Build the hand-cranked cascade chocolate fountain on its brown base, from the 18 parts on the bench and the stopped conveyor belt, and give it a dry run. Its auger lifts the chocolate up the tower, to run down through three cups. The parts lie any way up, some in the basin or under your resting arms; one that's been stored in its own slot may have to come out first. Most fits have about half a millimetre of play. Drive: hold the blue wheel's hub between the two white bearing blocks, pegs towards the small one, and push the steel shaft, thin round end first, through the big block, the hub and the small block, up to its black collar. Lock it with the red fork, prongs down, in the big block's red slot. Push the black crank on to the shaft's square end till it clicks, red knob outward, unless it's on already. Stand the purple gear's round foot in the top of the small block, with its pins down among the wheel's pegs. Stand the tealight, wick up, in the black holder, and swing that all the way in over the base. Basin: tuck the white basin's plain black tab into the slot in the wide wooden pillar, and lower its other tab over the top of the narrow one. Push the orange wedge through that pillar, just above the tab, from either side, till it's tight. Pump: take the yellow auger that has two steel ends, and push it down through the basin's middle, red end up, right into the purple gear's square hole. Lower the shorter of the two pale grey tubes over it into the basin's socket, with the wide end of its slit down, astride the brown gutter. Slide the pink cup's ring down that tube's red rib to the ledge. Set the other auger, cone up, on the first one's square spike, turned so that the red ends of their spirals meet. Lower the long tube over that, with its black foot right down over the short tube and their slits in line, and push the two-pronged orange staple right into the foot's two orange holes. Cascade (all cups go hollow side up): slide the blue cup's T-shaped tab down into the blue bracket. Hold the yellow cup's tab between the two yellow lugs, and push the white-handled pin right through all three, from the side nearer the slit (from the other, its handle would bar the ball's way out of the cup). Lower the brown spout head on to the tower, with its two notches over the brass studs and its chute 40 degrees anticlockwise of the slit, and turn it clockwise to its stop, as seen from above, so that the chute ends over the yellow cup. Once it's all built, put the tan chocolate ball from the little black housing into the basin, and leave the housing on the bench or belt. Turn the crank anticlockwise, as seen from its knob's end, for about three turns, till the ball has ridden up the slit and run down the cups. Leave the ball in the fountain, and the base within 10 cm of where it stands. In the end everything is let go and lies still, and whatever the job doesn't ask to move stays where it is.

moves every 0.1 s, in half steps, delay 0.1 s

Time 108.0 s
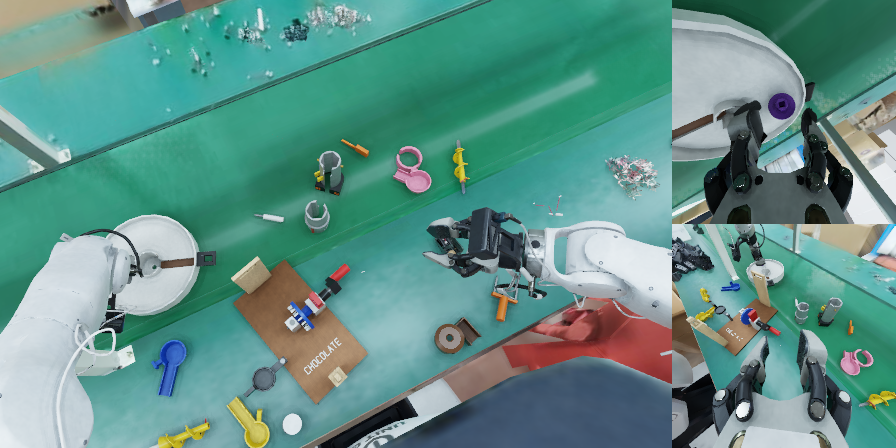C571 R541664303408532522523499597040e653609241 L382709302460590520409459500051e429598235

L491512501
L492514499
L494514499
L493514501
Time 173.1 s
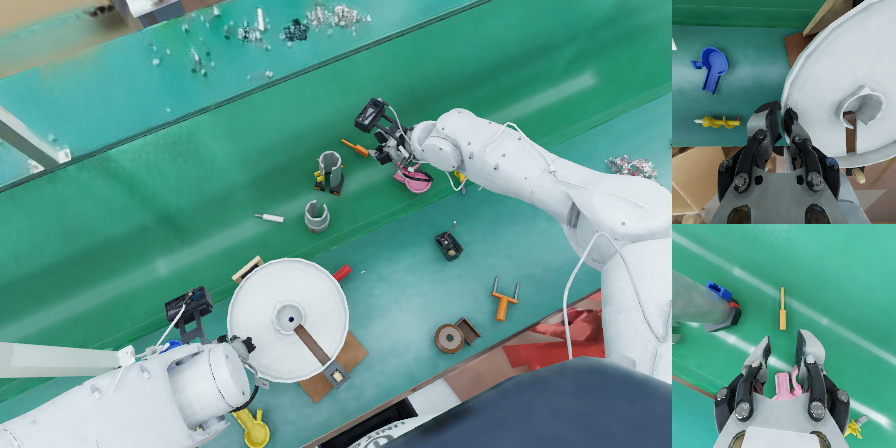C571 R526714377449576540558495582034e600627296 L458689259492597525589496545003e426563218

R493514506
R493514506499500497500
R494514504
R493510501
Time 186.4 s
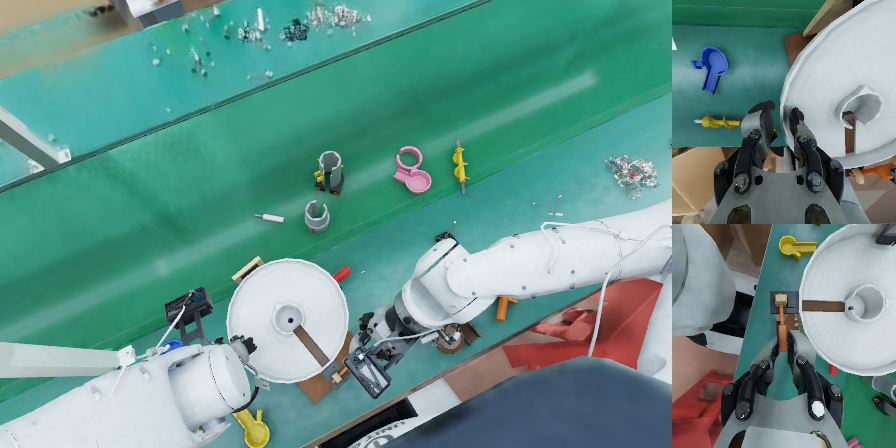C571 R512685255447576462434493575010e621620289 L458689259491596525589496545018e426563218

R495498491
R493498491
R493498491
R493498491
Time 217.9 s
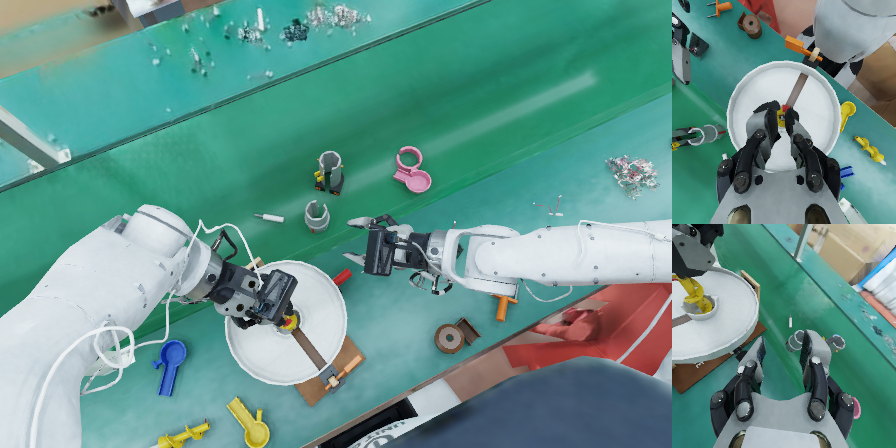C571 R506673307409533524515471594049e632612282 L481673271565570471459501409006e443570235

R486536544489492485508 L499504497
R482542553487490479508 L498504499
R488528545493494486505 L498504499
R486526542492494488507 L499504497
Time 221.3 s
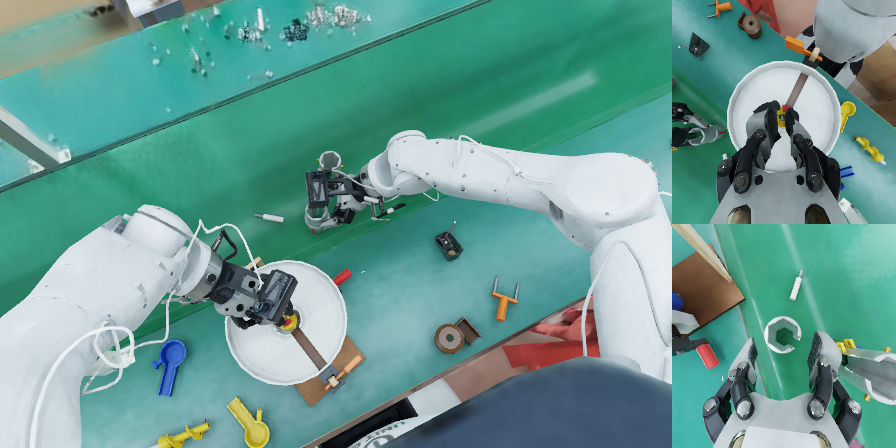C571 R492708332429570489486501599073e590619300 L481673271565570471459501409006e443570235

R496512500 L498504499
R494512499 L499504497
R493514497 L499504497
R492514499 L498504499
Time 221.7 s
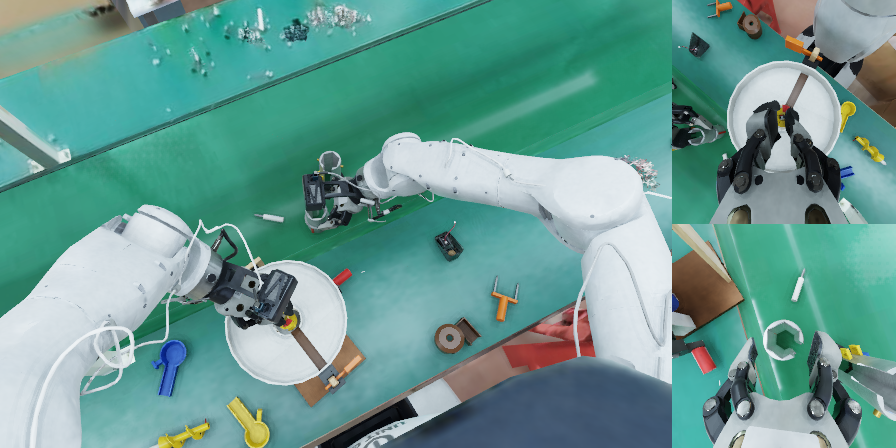C571 R491711332429570489486501599073e588621300 L481673271565570471459501409006e443570235

R494514499 L498504499
R494514499 L499504497
R496508498500500500460 L499504497
R499504497500500500460 L498504499
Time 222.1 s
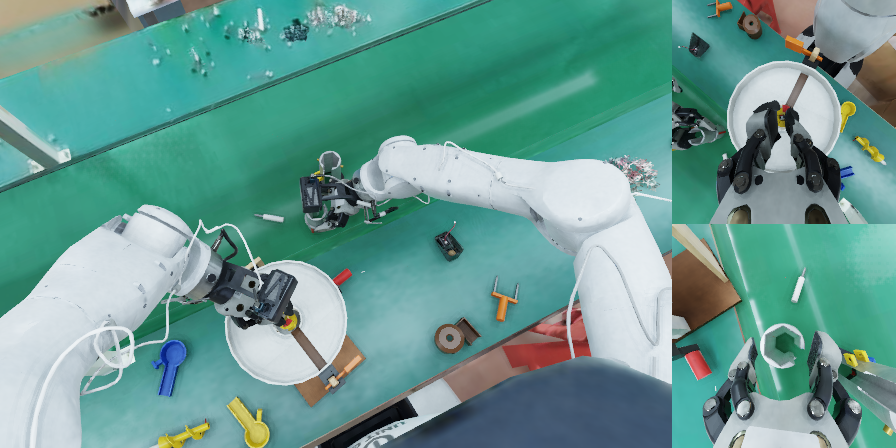C571 R489713332429570489486501599061e586622300 L481673271566570471459501409006e443570235

R500500500500500500460 L498504499
R500500500500500500460 L499504497
R500500500500500500460 L499504497
R500500500500500500460 L498504499
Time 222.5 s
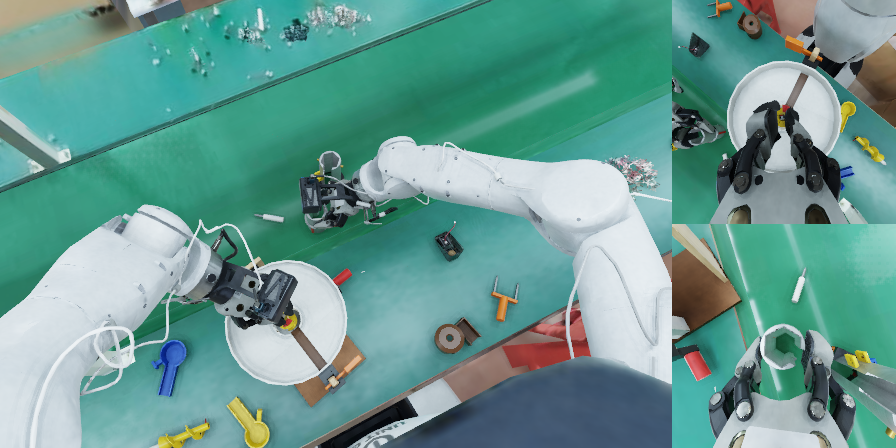C571 R489713332429570489486501599054e586622300 L481673271566570471459501409006e443570235

L498504499
L499504497
L499504497
L498504499
L498504499
L499504497
L499504497
L498504499
R500478500 L498504499
R500454500 L499504497
R498430495492502503490 L499504497
R498420490483502504490 L498504499
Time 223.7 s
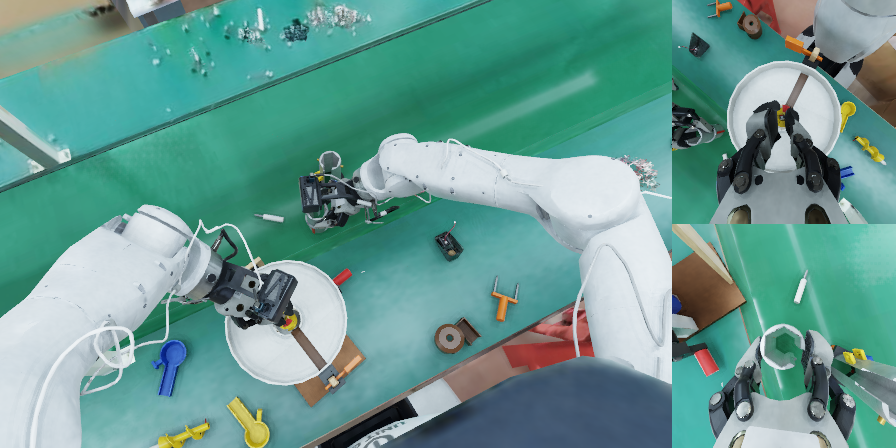C571 R490708331430570488486503599054e588619300 L481673271566570471459501409006e443570235

R498434490483502504490 L498504499
R499440487479504504490 L499504497499502502516
R502442475470504505490 L499504497499502502516
R501440477466504507490e516500498 L482486506499502502512
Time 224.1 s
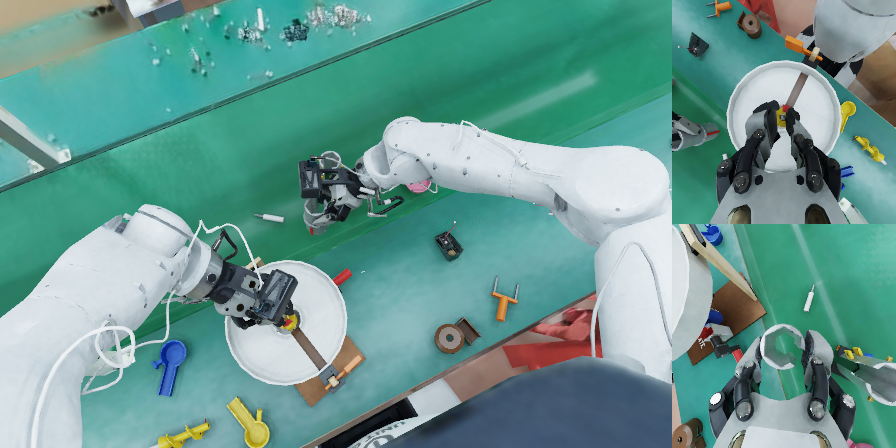C571 R490696327428566478488519597054e591615301 L481673271565570471459501409013e443569235

R501440477465504507490e514502497 L466466514
R501442477465506507490 L462454519510500498500
R502446475465504505490 L464450517519500495500
R502444475465504505490 L482458506529502493512
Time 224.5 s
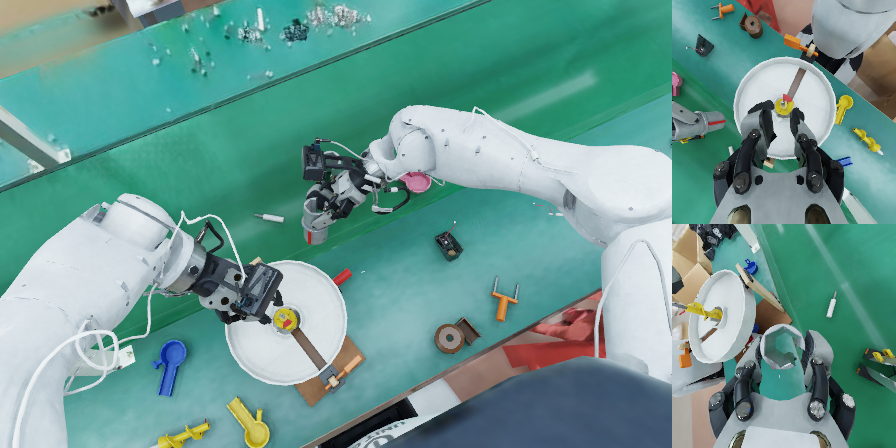C571 R490683320425554462489547588054e594614301 L474665274566571474457507410020e440566232

R502446475466504503490 L498466499534504491512
R505448474464504502490e518512494 L509468493536506487515e453472443
R504448471464504504490e520518493 L509470493538506488509e450478440
R501450468463504506490 L512470492538504488512
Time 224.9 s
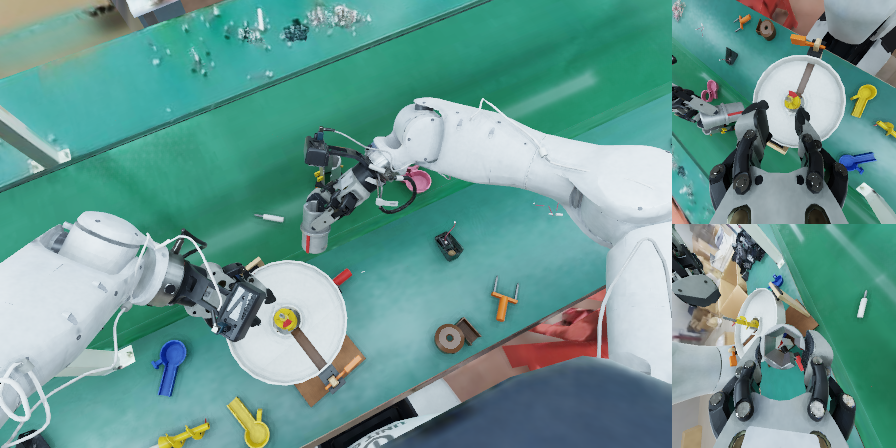C571 R491674314423543453491565575054e596614300 L474660274569571489456530416035e434560223

R501454466464502504490 L513470490536506487508
R501456466464502504490 L510470491536506487512
R503458467464502502490e521520492 L509472493537504490509
R503462462464502502490e522524490 L510472491537504490514
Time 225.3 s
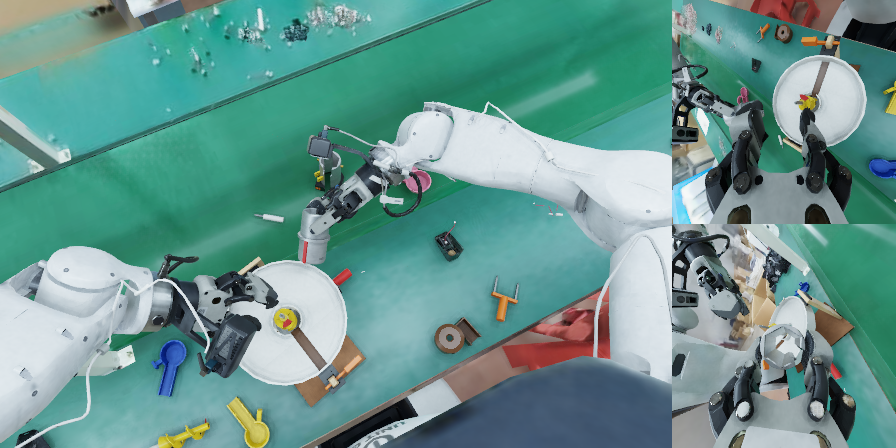C571 R491664306421526445491584553054e599617299 L476654273576565507456558431051e425558211

R501462461464502504490 L508474491535506489510
R502468460462500501490 L508476492537506490515
R502470460462500501490 L508478492537504490511e462518451
R503472458462500501490 L508480492535504489506e462524456
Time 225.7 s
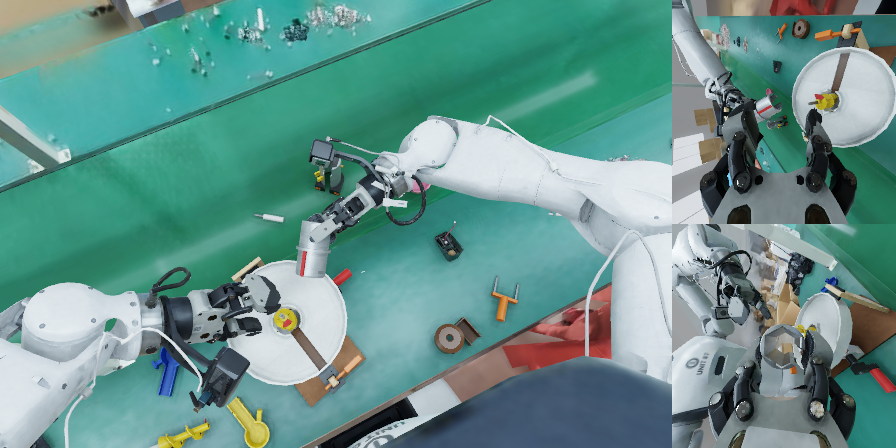C571 R491657298420509441490595528054e602620298 L478649272580556520458577452068e419559202

R503474458462498501490 L510478496536506487500
R503474458465498500490 L510484496537506490500
R502476460467498501490 L508490497535504489500
R502484475480500500490e513518490 L504496495518502493500
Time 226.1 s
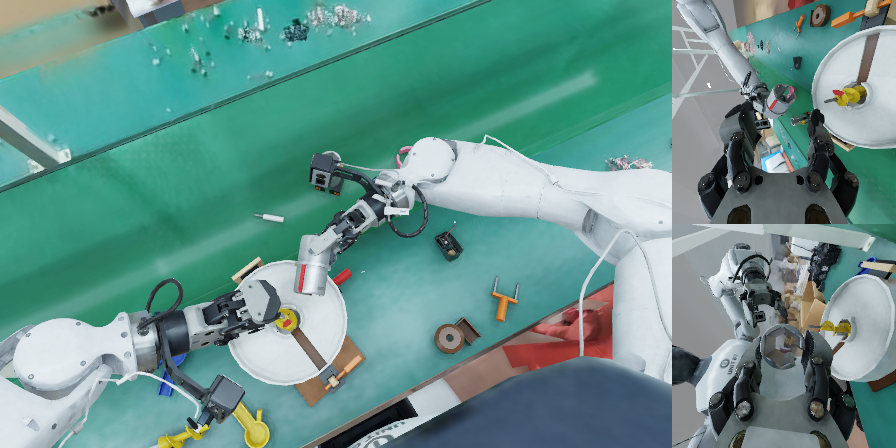C571 R491652290420493440489599503054e604623296 L480645272586542530464590478069e414563196

R502488481485500500490e510518491 L507502499520502493500
R503484484482500501490 L514500502532504492500
R501490487488500502490 L519506502520502493500
R502496496 L518508503505502498500
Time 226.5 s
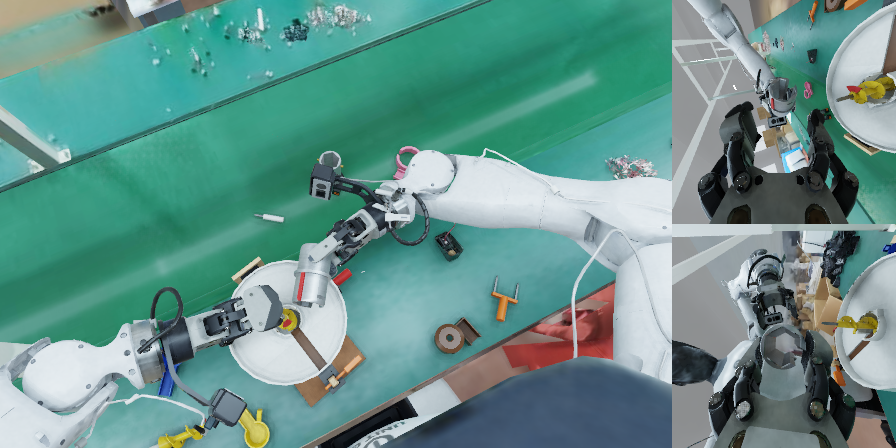C571 R492651286421488440490599493054e606626295 L482645272588533535467594493069e412567196

L518506503
L516504504503500499500
L516504504e496512505
L516506503
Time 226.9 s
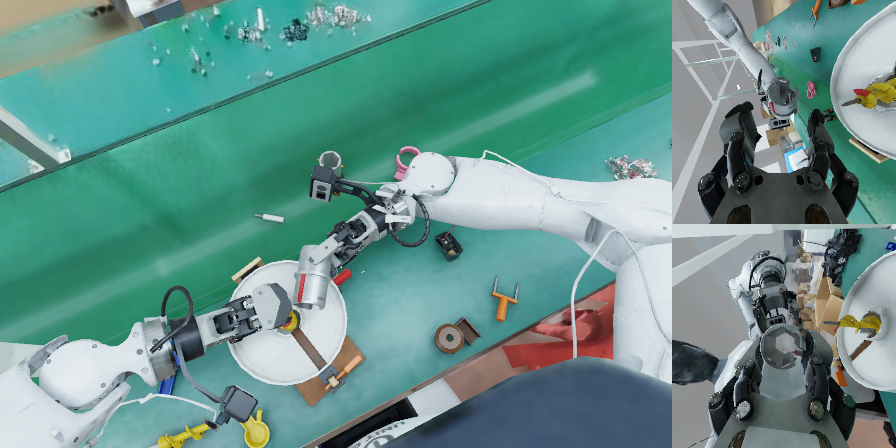C571 R492651286420487441489599493054e606626295 L485646273588532536468594494069e412568198

L514504504503502499500
L508502501
hold
hold
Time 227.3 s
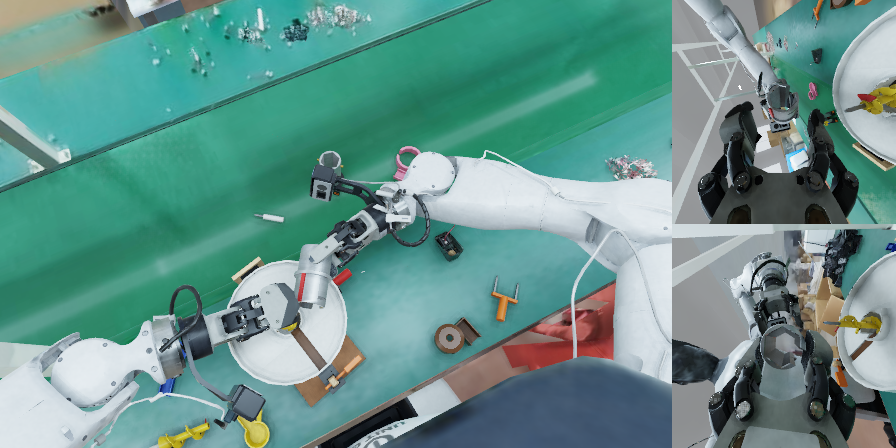C571 R492650286420487441489599493054e606626295 L486647273588531535468595495069e411569200

hold
L513506505
L522512509503498499500
L525512506
L517508501
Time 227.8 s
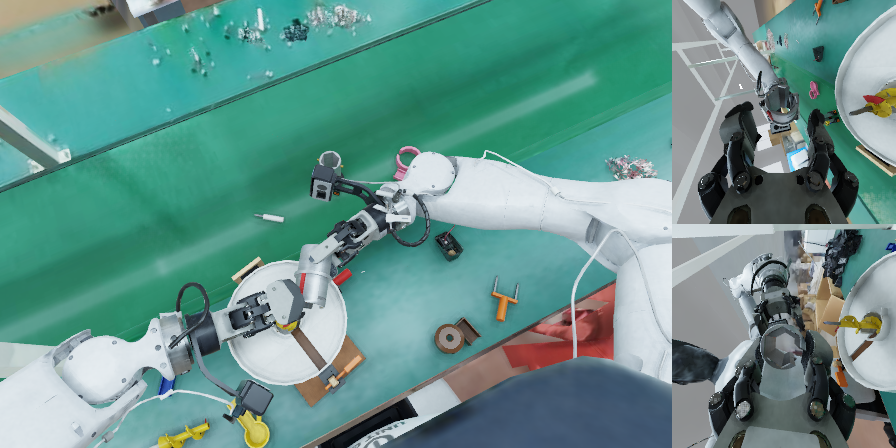C571 R492650286420487441489599493054e606626295 L489648275588531537468595496069e412570202

L514504502e496512505
L514504504e496514505
L513504505
L514506504
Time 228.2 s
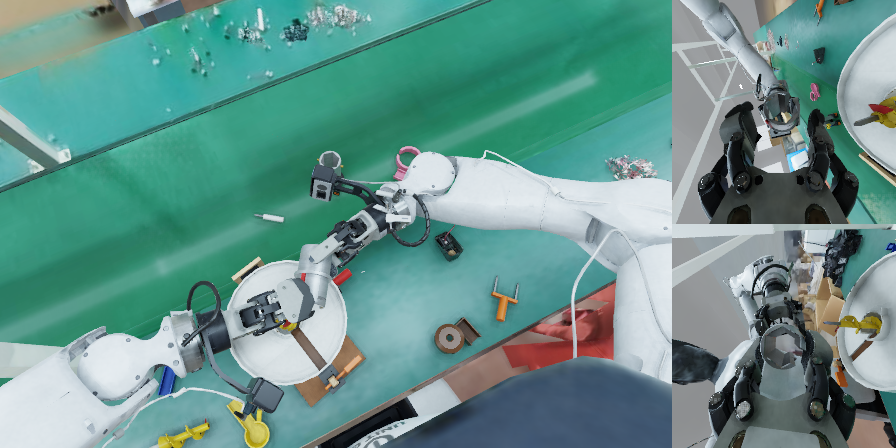C571 R492650286420487441489599493054e606626295 L492649276588530537469595497069e412572204

L514506504
L514506504
L509504504500500500460
L504502502500500500460
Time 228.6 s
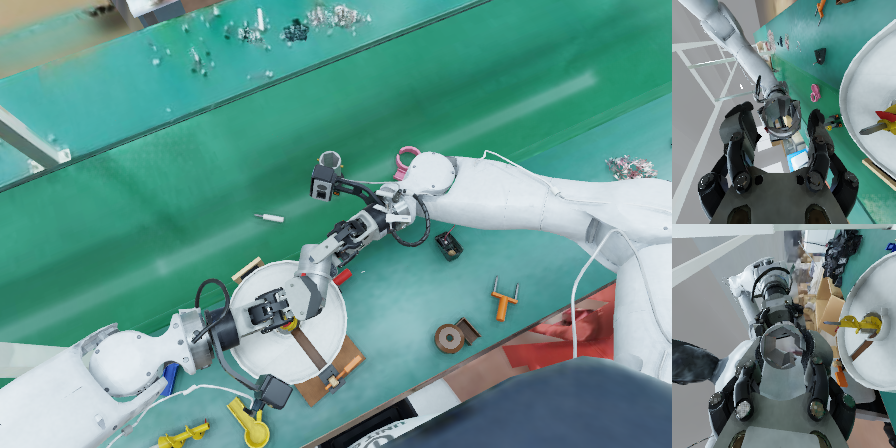C571 R492650286420487441489599493054e606626295 L494650277588530536469595497063e413572206

L500502500500500500460
L500502500500500500460
L500502500500500500460
L498502499500500500460
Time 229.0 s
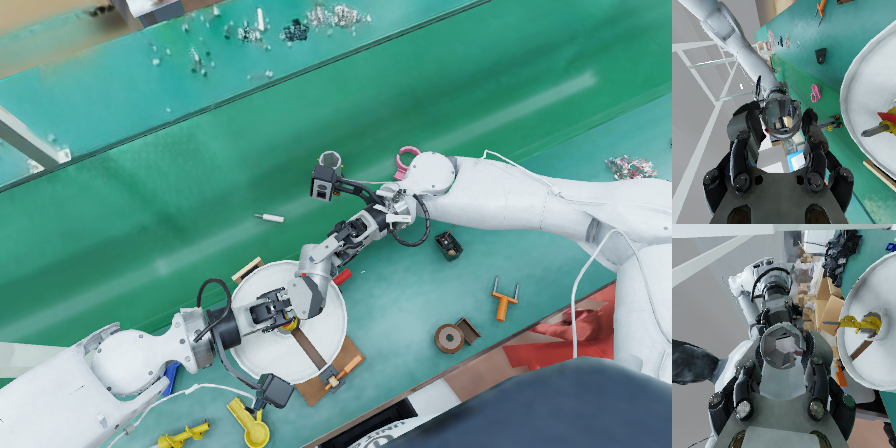C571 R492650287420487441489599493054e606626295 L495650277588530537469595497052e413572206

hold
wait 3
R500500500500498500515
R500500500500500500515
R498500499500500500513
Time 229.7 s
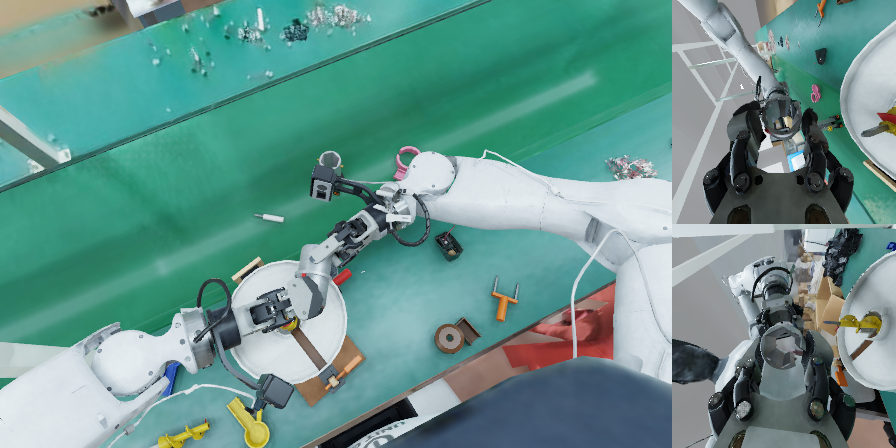C571 R492650286421487441489599493060e606626295 L494650277588530536469595497052e413573206

hold
R502504501
R502504501
R500504500
R519508517 L498498499492498499490
R539512532 L496496498483496499490
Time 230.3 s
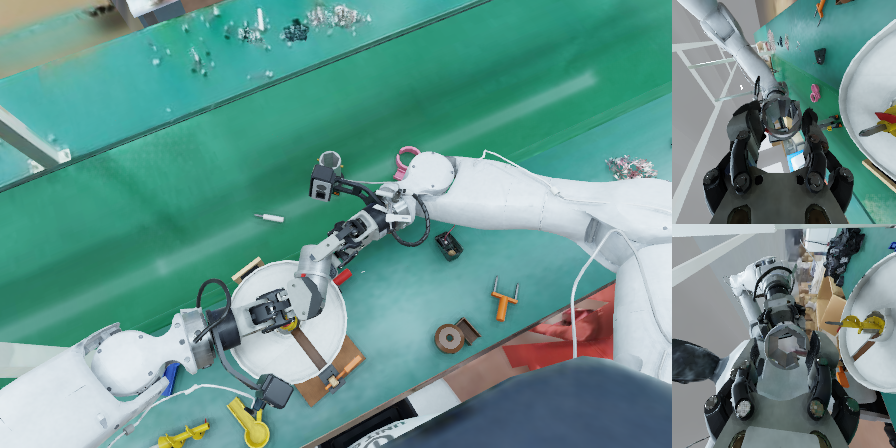C571 R492650286421486440488599493068e607626294 L494650277588530536469595495052e413572206

R556510541506506501500 L493494497476496501490
R564508538512510503500 L493492497472496499490
R551508524510508502500 L494492499481496498490
R553502514515512506500 L491490501478496500490
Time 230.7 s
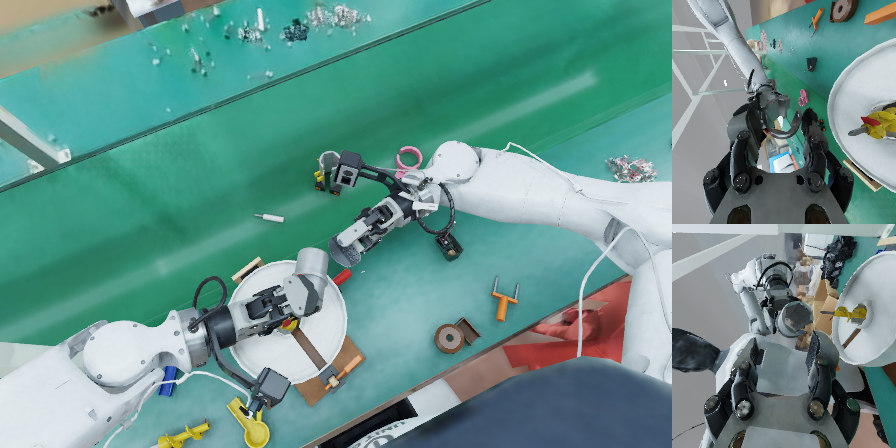C571 R503650293419487442486599498068e613624292 L493650276587536533470593478052e413570204

R563496505524518510500 L490490498468494499490
R547498507517514505500 L493490501480496500490
R547496502517514507500e552494465 L494490499480496500490
R558492503526518511500e562490452 L493490497468494499490
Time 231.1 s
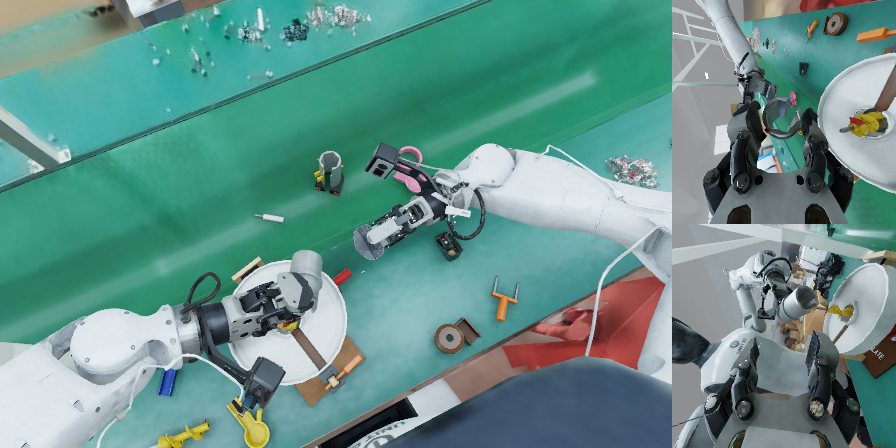C571 R513648295414489450479597515068e625620285 L491649275586542529472586457052e414567203

R571494506528522510500 L489488500466494499490
R568494505528520510500 L489488500466494499490e503494497
R560496502530518511500 L487488499465494500490e503494499
R556496502531518509500 L489484500464494498490
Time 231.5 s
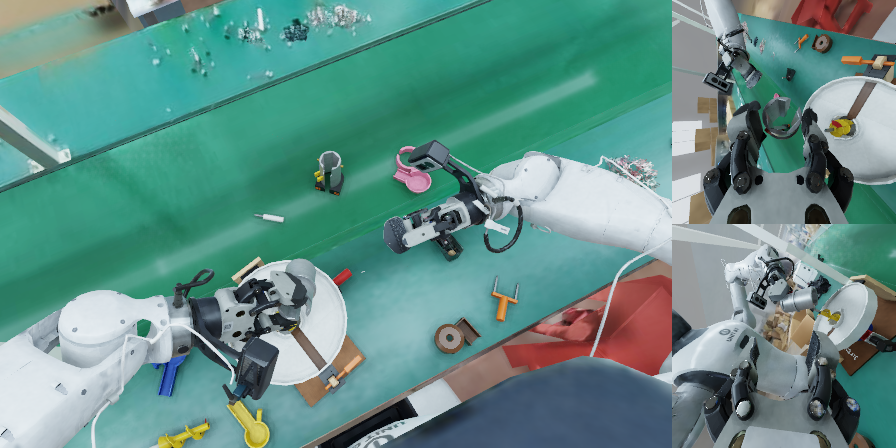C571 R525646296409490459475590536068e636617277 L489648274585547521475573437052e415565203

R546498500532516507500 L489486500464494498490
R538500503534516501500 L489488500465494500490
R522502500521508502500 L493494501480496500490
R513502499520504500500 L493494501480496500490
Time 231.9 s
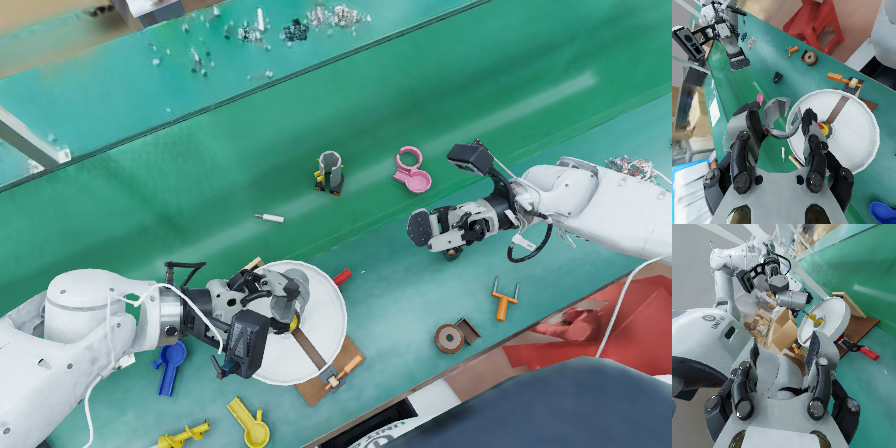C571 R533644297405495468477577559068e643613268 L486645273585551513479555419052e417563205

R510510496515504506500e513548464 L496496498483498499490
R517510496522506509500e515574443 L494494499480496500490
R520514498531512509500e520586426 L491492496468494499490
R531518504543520505500e521604398 L488490497463494500490e507500514
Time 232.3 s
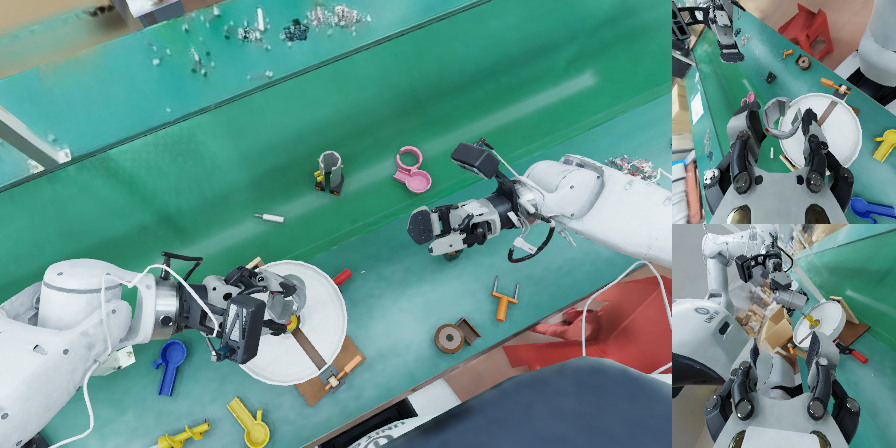C571 R532645296404499470478569569068e644612265 L485644272585552505483538409052e419562207

R537506505549518508500e515654372 L487492501463494500490e508502517
R529500508554516512500e502712353 L489490500464492498490
R526498511556520511500e487750331 L490496498464492498490
R519496510557524509500e470782315 L488502497463494500490
